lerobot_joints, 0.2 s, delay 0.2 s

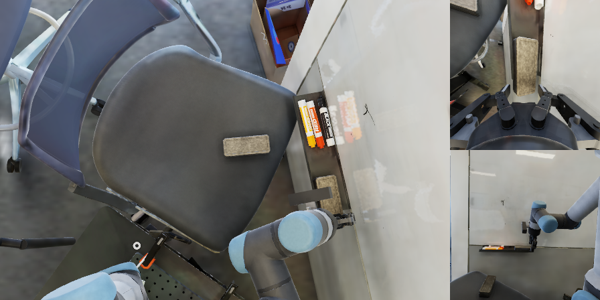R joints -211 -85 126 -154 -95 -80, 505 -173 148, 29 -27 -92, 67 -62 40, 65. Camera 349 25 1410, 11 8 -99, 60 -80 0
{"j1.pos": -211.3, "j2.pos": -85.3, "j3.pos": 126.0, "j4.pos": -153.8, "j5.pos": -94.7, "j6.pos": -79.6, "grip.pos": 76}

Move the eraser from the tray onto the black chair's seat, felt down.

{"j1.pos": -211.3, "j2.pos": -81.8, "j3.pos": 126.0, "j4.pos": -157.3, "j5.pos": -94.8, "j6.pos": -79.3, "grip.pos": 76}
